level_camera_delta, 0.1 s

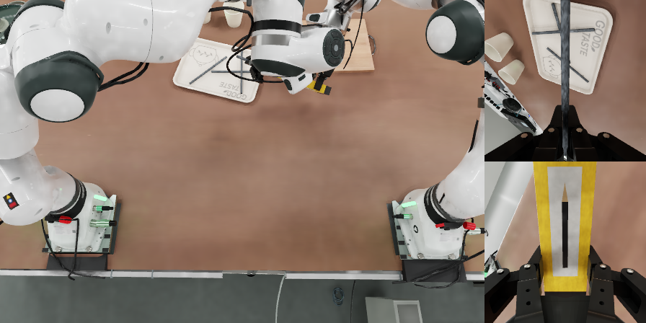R 218 915 602, -30 49 -82, -43 70 57, 45. L 15 780 596, -45 75 49, -25 42 -87, 7. Camera 1028, -1 94 35, 100 1 0

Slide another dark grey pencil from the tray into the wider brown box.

R500500500500500500460 L533518505501500501493
